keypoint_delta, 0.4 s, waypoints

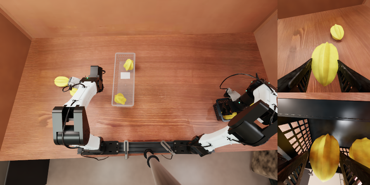R 489 832 153, -7 96 -26, 99 10 14, 73. L -351 796 270, -76 64 9, 18 8 98, 59. Camera 896, -2 95 31, 100 2 0

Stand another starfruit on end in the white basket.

R489418480534527542551487535 L577400519597553513613587526
